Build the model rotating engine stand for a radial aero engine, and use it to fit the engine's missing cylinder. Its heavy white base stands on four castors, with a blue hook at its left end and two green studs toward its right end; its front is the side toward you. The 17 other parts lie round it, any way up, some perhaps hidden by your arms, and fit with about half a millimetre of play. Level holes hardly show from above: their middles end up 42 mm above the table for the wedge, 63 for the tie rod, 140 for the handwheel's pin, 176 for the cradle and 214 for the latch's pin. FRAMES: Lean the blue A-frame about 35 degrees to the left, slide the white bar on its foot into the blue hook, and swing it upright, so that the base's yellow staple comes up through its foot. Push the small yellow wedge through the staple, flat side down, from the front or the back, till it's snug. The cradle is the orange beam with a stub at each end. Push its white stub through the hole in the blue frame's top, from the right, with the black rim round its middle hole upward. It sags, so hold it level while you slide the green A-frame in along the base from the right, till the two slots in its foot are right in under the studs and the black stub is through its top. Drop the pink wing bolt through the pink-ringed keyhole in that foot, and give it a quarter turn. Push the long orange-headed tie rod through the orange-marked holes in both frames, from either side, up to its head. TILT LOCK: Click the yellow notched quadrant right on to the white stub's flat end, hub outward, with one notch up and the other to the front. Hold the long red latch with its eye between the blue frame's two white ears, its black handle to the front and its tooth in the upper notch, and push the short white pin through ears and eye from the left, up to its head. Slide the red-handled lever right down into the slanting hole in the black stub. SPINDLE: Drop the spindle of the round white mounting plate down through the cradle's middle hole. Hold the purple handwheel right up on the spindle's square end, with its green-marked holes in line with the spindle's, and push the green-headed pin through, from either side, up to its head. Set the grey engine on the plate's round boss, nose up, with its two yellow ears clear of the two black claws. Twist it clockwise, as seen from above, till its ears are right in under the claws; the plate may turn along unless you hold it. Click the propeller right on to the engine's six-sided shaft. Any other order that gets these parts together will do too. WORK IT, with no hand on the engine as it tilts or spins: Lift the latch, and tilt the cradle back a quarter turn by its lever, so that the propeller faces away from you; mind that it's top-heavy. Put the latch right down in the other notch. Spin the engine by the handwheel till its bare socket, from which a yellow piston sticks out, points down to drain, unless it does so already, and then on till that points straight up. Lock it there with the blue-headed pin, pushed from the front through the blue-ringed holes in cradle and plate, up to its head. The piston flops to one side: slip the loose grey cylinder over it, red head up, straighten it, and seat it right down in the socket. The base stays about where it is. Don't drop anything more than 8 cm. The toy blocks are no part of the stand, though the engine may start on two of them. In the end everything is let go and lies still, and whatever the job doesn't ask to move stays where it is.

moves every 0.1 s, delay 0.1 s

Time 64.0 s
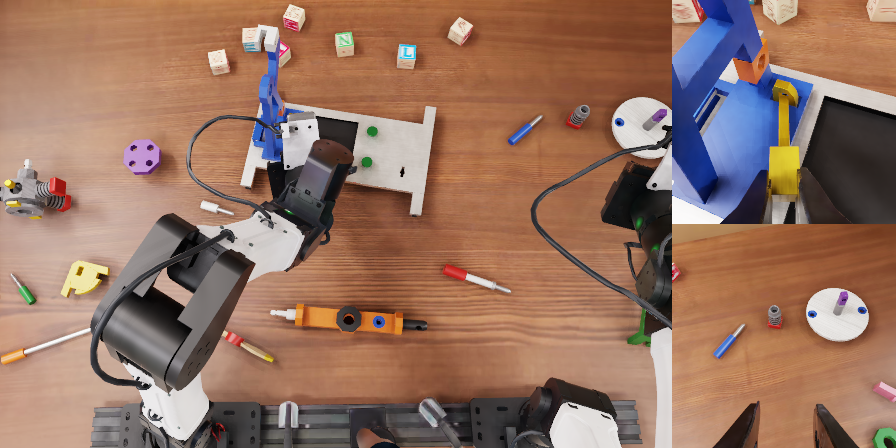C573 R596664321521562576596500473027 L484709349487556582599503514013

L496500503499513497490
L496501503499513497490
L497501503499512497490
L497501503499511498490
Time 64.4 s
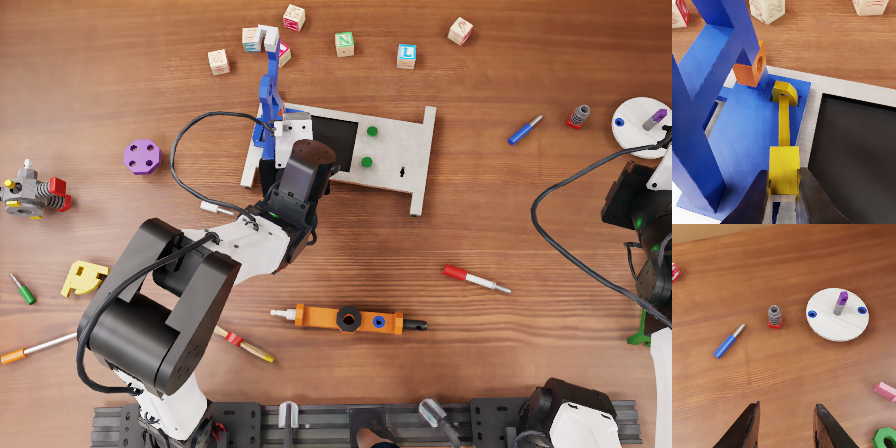C573 R596664321521562576596500473027 L483708349495556582600502505013

L498501503500508498490
L499501503500506497490
L500501502500504497490
L500501502500503497490
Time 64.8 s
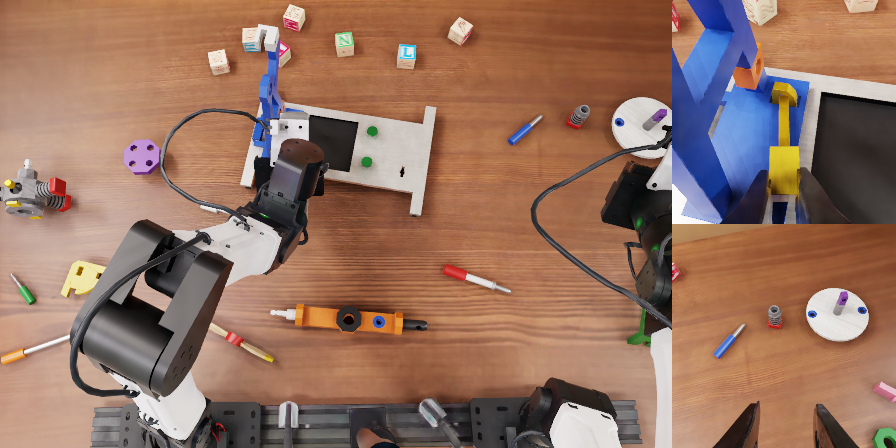C573 R596664321521562576596500473027 L483708350498556583600503500013

L500501502500503497490
L500501502500503497490
L500501502500503497490
L500501502499503497490
L500501502500503497490
L500501502500503497490
L500501502500503497490
L500501502500503497490
L500501502500503497490
L500501502500503497514
L500501502499503497507
L500501502500503497500
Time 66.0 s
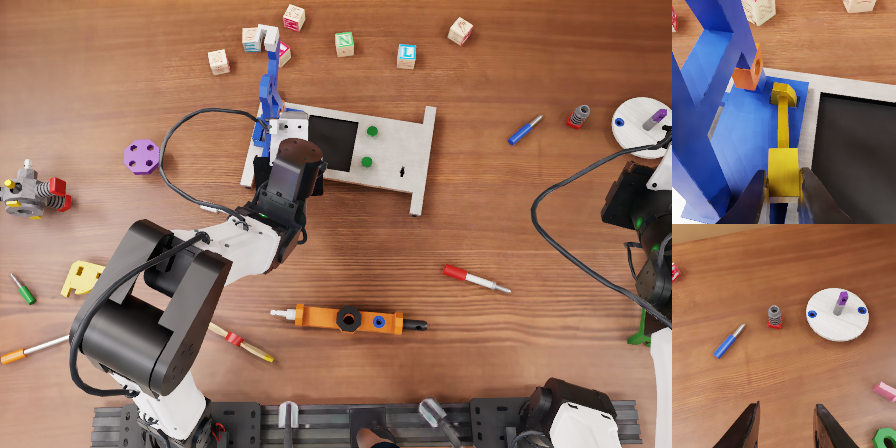C573 R596664321521562576596500473027 L482708351500556583600501499022

L503501498
L503501497
L500503496
L499502496
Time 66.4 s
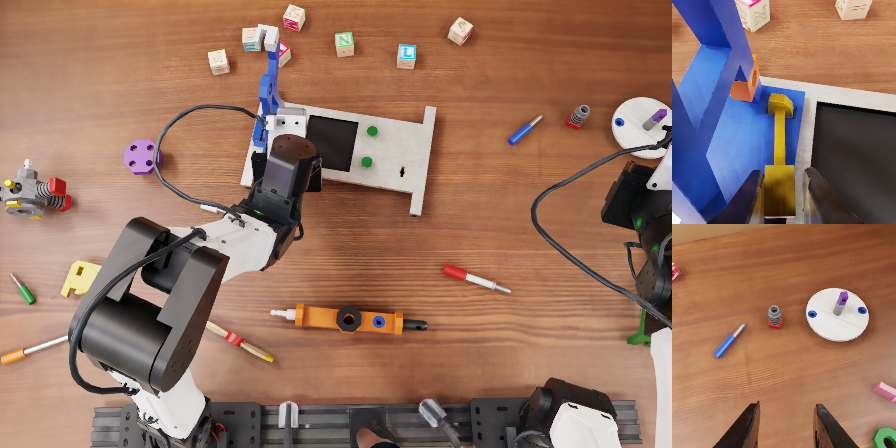C573 R596664321521562576596500473027 L483708351503556583600499497020

L499502495499498502500
L499503494499497503500
L499501489499497503500
L499499486500497502500
